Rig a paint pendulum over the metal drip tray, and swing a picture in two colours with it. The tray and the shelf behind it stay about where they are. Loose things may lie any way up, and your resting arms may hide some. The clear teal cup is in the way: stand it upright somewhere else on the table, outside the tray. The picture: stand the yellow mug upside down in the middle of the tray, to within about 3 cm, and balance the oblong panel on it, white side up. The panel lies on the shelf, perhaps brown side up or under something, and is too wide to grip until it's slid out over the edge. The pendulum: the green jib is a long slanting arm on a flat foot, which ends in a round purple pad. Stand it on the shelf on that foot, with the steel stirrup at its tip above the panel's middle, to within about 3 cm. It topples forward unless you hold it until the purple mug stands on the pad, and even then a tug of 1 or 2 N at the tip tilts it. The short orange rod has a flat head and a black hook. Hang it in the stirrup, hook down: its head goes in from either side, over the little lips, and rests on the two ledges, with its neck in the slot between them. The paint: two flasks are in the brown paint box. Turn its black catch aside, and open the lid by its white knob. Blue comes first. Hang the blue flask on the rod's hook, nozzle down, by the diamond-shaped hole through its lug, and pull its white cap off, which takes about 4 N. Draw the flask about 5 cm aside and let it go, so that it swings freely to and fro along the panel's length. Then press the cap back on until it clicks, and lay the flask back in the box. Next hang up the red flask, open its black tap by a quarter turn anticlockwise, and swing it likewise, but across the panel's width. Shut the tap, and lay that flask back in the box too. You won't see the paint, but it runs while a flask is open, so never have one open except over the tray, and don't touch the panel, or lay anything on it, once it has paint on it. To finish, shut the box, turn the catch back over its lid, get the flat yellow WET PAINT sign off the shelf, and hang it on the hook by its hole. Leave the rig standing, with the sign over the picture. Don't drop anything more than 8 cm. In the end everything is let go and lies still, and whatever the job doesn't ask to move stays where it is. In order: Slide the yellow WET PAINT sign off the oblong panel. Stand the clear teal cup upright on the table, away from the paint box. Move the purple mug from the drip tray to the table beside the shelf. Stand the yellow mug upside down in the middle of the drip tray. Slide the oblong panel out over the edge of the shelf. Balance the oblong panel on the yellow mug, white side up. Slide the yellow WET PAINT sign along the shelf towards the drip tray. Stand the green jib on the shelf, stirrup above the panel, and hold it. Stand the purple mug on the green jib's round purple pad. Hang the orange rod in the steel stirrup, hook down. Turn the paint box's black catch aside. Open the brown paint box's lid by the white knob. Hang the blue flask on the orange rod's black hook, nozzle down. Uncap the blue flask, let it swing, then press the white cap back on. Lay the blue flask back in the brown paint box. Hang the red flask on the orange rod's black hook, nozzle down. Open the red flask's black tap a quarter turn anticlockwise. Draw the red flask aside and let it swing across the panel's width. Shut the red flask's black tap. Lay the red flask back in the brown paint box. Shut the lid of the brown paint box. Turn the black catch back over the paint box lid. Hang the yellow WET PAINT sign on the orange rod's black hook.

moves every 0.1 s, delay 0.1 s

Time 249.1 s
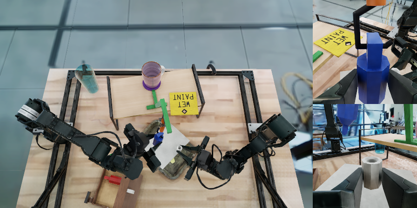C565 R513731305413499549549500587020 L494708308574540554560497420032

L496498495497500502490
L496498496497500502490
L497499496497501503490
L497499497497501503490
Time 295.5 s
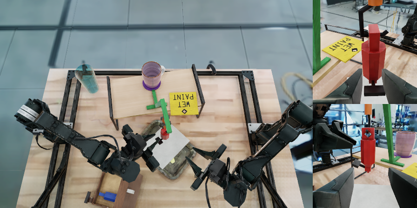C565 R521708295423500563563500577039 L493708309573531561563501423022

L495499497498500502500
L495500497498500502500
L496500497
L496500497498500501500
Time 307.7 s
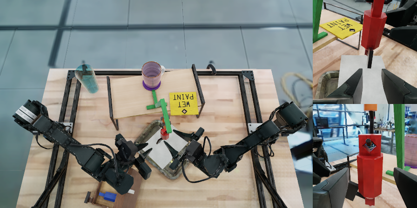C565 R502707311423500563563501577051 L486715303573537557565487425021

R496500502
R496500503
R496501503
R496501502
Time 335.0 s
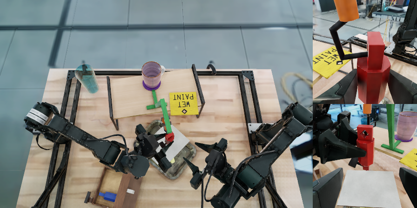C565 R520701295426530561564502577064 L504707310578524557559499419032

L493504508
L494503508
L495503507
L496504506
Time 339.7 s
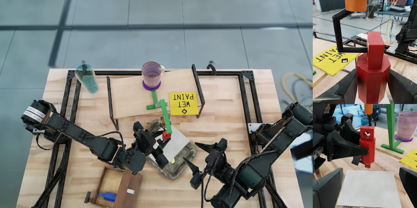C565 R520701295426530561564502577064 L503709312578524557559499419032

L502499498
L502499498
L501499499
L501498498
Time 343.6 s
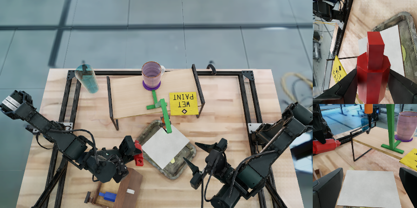C565 R520701295426530561564502577064 L474713295577559523448580469032

L468510497521526515490
L468510498521526514490
L468509499520527514490
L468510500519527514490
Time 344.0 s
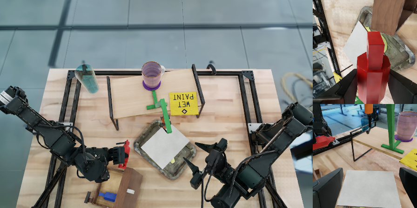C565 R520701295426530561564502577064 L460717294569571513427566519032

L468509501517526513490
L468509502516526511490
L469509502515526510490
L471509503514525510490
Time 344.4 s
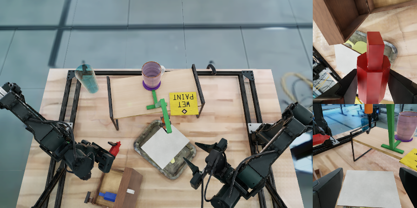C565 R520701295426530561564502577064 L449720295560579508430548553032

L472508503513523510490
L474507503512522509490
L476507504510521508490
L478507504508519507490
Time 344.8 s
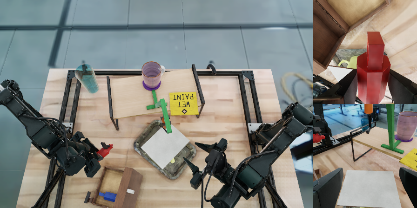C565 R520701295426530561564502577064 L438723296551586504447528580032

L480506503507517506490
L483505503506514505490
L486504503505512504490
L488503503504510503490
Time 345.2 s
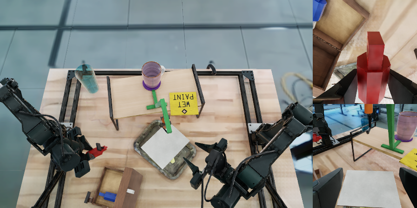C565 R520701295426530561564502577064 L430725298543590501465516592032

L491502502503507502490
L495502501502504502490
L498501501
hold
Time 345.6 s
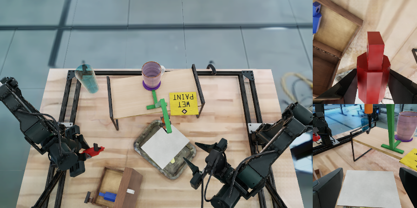C565 R520701295426530561564502577064 L427725298541591501471512595032

hold
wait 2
L503503496501502500490
L511511486503508502490
L521522475505514505490
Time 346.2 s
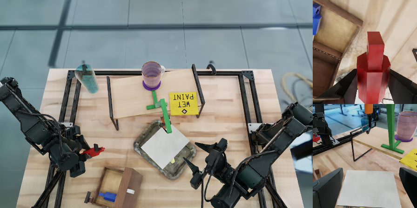C565 R520701295426530561564502577064 L429727296540592501475510596032

L530532468506520506490
L532541465506523507490
L531548467506524507490
L527548471505522506490
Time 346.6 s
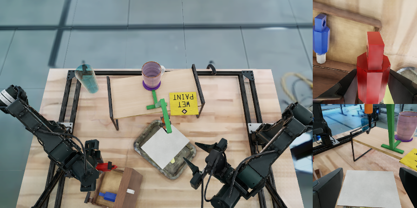C565 R520701295426530561564502577064 L441743283530595498504501600032

L520541479504518505490
L511527487502512503490
L504511495500505502490
L501502499
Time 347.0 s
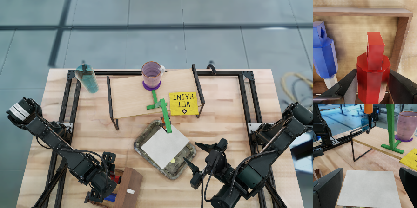C565 R520701295426530561564502577064 L446755278524597496522499598032

hold
hold
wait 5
L500503500
L500505500
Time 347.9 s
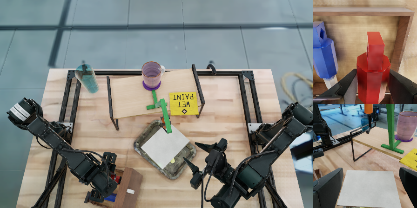C565 R520701295426530561564502577064 L446755278523597496522499598032

L501508500
L500512500
L500514500
L500515499
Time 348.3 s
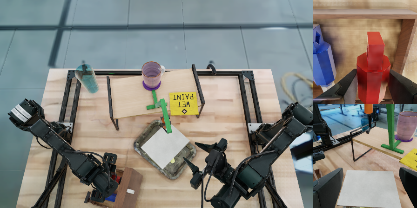C565 R520701295426530561564502577064 L446760278523597496522499598032

L500511499
L500511500
L500511500
L500510500
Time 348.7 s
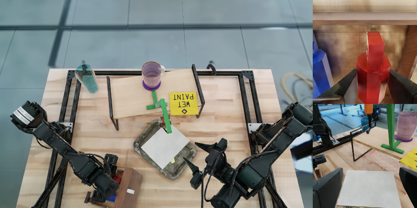C565 R520701295426530561564502577064 L446764278523597496522499598032

L501508499
L500504499
hold
L500501501500500500514
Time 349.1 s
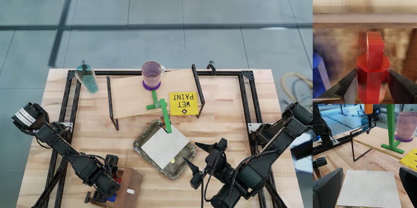C565 R520701295426530561564502577064 L446766278524597495522499598032

L500501501500500500514
L499501500501500500511
hold
hold
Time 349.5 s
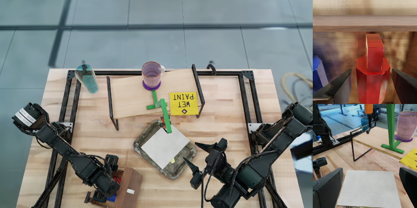C565 R520701295426530561564502577064 L445767278523597496522499597045

hold
hold
L499497500
L498494500
L498490501
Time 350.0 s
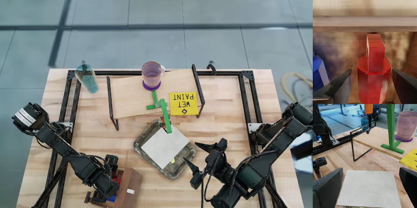C565 R520701295426530561564502577064 L445766278523597496522499598045

L497486501
L498489500
L497489500
L497488501
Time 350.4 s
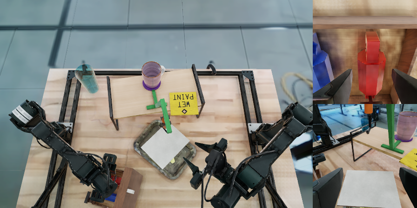C565 R520701295426530561564502577064 L444761278523597496522499598045

L496486501
L496486501
L497489500
L499495501
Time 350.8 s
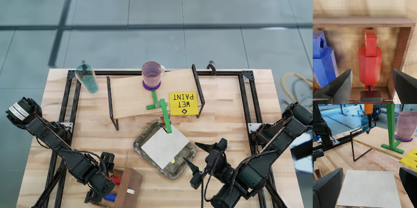C565 R520701295426530561564502577064 L443756278523597496522499598045

hold
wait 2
R503501502502499500500 L499494500
R507503505504498499500 L497489502
R510503506506497499495 L497486502
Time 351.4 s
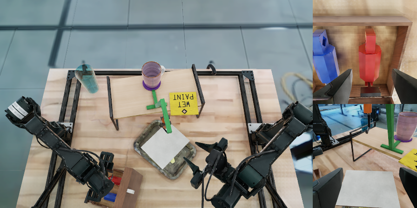C565 R522701296426528560563500578064 L443754279523597496522499598045

R510503507506497499495 L497486502
R510503507505497499500 L498485502
R510503507505497499500 L497486503500500501500
R509502506504498499500 L498488502
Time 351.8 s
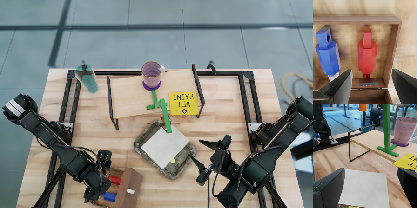C565 R526702299423525559560493580060 L442748279523597496522499598045

R508503505505498499494 L499488501
R508502505505498499494 L499487500
R509503506506497499500 L499485500
R509502506505497499500 L499485500500501501500
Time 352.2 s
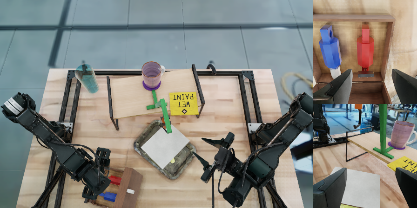C565 R529703301422522558557487581055 L442743280523597496522499598045

R509502506505497499500 L500485501
R509502507505497498500 L499485501
R508502506504498499500 L499487500
R507502505505498499493 L501488499500500501494
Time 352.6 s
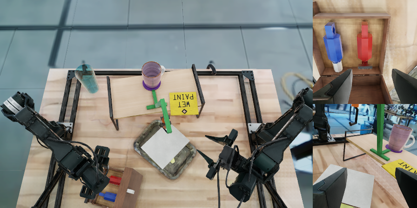C565 R532704303420520557553480582055 L442737280522597496522499597045

R508502506505498499493 L504487498500500501494
R508502507506497499495 L505486497
R508502507506497499500 L505487497
R508502506505497499500 L505487498501500501500
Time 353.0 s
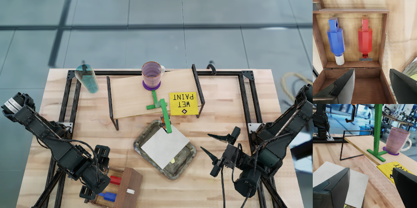C565 R535705306418517555550474583048 L443732279522598496522499598039

R508503507505497499500 L505486498
R506502505504498499500 L503489498
R505502505505498499495 L506492497
R506501506504498499495 L509493495500500501500
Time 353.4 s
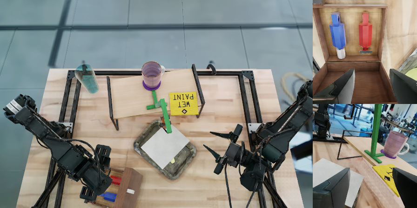C565 R538705308416515553546468582047 L445727278521598497522499598039

R507502506506497499500 L510492494
R507501506505497499500 L510491494500501501500
R506502506505497499500 L510491494
R506501506505497499500 L510492493500500501500
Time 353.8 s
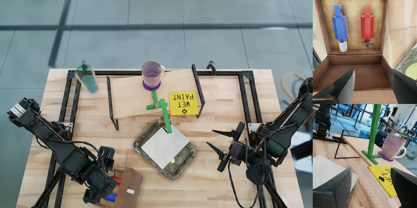C565 R541706311414512550542461582044 L450724275520598497523499597039

R505502505504498499500 L508494495
R504501505504498499500 L509496495
R504502505504497499500 L510497493500501501500
R505501506506497499500 L512497493
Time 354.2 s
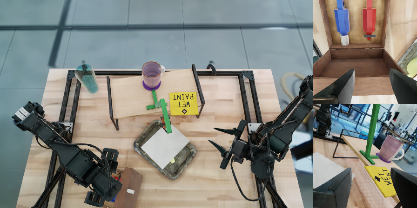C565 R542707312413510548539456581044 L453722273519598497522499597039

R505502506505497499500 L512497493
R505502506505497499500 L512498492
R505502505505497498500 L512498492
R504501505504497499500 L511498493500500501500
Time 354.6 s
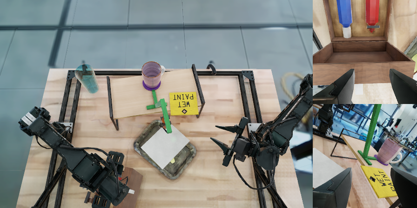C565 R545707315411508545535448578044 L459721270518598497523499597039

R504501505505497499500 L511499493
R503501505505497499500 L512500492
R503502506505498499500 L513501492
R503502506505498499500 L513501492
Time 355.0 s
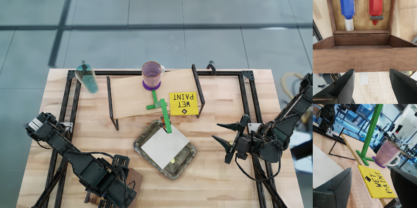C565 R546708317410507542531443576044 L464721266518598497523499597039

R504502505505497499500 L512501492500500501500
R504502505505497499500 L512501493
R503502505505497499500 L512502493
R502500503503498499500 L508501495
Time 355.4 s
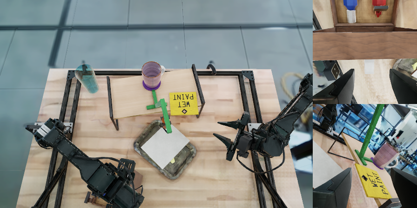C565 R547708319408505540528438573044 L468721264517599497523499597039

R502502506506497498500 L503501498
R503505509510494498500
R504507512513494497500
R503506512513493497500
